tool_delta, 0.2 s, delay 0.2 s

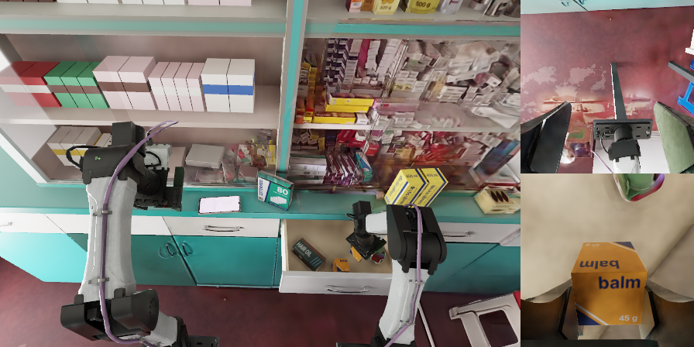R 388 949 446, 39 91 17, 50 -6 -86, 49. L -253 557 387, 4 90 44, 100 -1 -6, 87. Camera 1067, 0 75 67, 100 0 0

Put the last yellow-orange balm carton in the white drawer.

R487506544501501506494 L500500500
